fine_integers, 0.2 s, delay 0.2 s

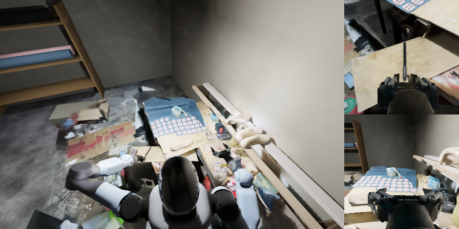R 419 -336 229, 93 24 -28, 25 -97 -2, 103. L 486 291 -51, 47 -25 -85, -46 -89 0, 34. Camera -120 16 1200, 68 -2 -74, -5 -100 -3
41860,-33555,22864,-23717,-2855,-17753,10340,48574,29105,-5102,28139,-6892,8035,3413

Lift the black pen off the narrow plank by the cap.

41860,-33555,22864,-23717,-2855,-17753,10340,48884,29001,-5983,28164,-6885,8025,0
